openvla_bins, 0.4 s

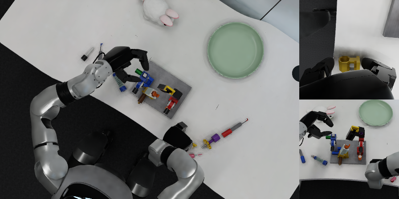R 94 143 1372, 13 19 97, 49 -87 10, 51, tips -12 42 136, -14 103 134, -47 33 64. L -23 -79 1194, 69 53 49, 56 -82 10, 28, tips 6 63 125, 8 99 131, 44 39 55. Camera 1392, 0 -7 -100

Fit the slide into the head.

128 128 128 128 128 128 0 129 135 127 129 124 127 128 128 128 128 128 128 128 128 128 90 128 128 128 128 128 128 128 128 128
